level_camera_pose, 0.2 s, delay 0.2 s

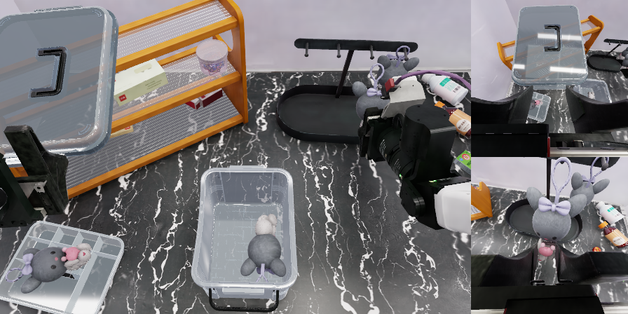R 237 595 458, -10 33 94, 99 -1 11, 33. L -258 346 234, -4 28 96, 100 0 5, 69. Camera 705, -5 83 56, 100 6 0
R559649364490533594599499511033 L436586308496528596600500505069

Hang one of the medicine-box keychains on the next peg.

R559646369486523596599498515000 L436586308496528596600500505029
